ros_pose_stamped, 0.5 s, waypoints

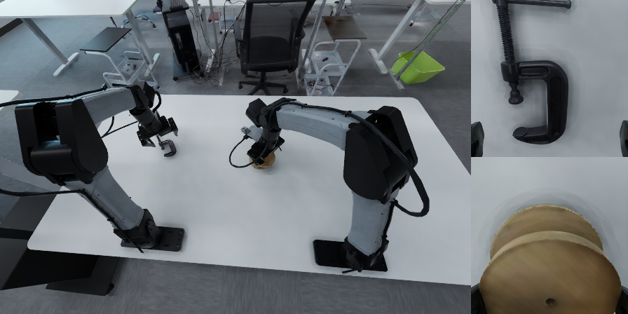R 321 -52 45, 5 4 -100, 77 -64 1, 90. L 366 362 63, 11 0 -99, 55 -83 6, 97. Camera -27 8 620, 50 8 -86, 8 -100 -4
right_pose: {position: {x: 0.3212, y: -0.0516, z: 0.0454}, orientation: {x: -0.906, y: -0.423, z: -0.030, w: 0.009}}
right_gripper: {position: 0.0901}
left_pose: {position: {x: 0.3664, y: 0.3619, z: 0.0633}, orientation: {x: 0.955, y: 0.290, z: 0.054, w: 0.016}}
left_gripper: {position: 0.0972}

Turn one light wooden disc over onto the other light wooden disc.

right_pose: {position: {x: 0.3222, y: -0.0504, z: 0.0435}, orientation: {x: -0.907, y: -0.421, z: -0.031, w: 0.005}}
right_gripper: {position: 0.0792}
left_pose: {position: {x: 0.3668, y: 0.3598, z: 0.0573}, orientation: {x: 0.954, y: 0.296, z: 0.040, w: 0.007}}
left_gripper: {position: 0.0982}
